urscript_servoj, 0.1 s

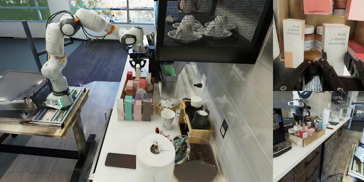R joints 3 14 18 -107 -6 121 -73, 584 203 186, 2 -1 -100, -100 -9 -1, 35. Camera 729 -1108 862, -10 83 -55, 99 12 0
servoj([0.0526, 0.2392, 0.3088, -1.8633, -0.1077, 2.1116, -1.2714])
rq_move(153)

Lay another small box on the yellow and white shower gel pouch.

servoj([0.0230, 0.1738, 0.2946, -1.8638, -0.0626, 2.0388, -1.3293])
rq_move(254)
